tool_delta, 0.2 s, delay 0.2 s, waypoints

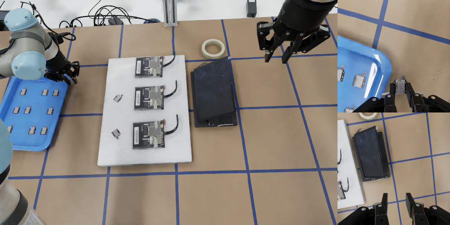R 232 419 329, 2 100 0, 99 -2 -15, 34. L -430 727 482, 0 100 1, 95 0 30, 24. Camera 778, -4 91 42, 100 5 0

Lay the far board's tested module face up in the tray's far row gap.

R500500500500500500501 L530342499500499524476
